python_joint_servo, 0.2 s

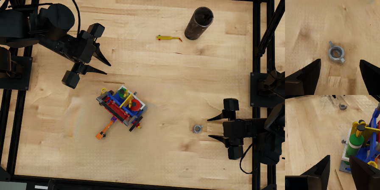R joints 11 72 44 -12 24 20, 4 -100 174, 27 75 -60, 94 -35 0, 24. L joints 63 69 20 -10 37 44, 158 258 56, 8 -71 -70, -99 -11 1, 48. Camera 148 21 756, -12 -1 -99, -7 100 0
right.servo_j([0.189, 1.257, 0.760, -0.215, 0.416, 0.349])
right.gripper.move(0.024)
left.servo_j([1.094, 1.204, 0.340, -0.169, 0.641, 0.773])
left.gripper.move(0.048)

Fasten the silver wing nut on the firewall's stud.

left.servo_j([1.116, 1.178, 0.318, -0.174, 0.626, 0.767])
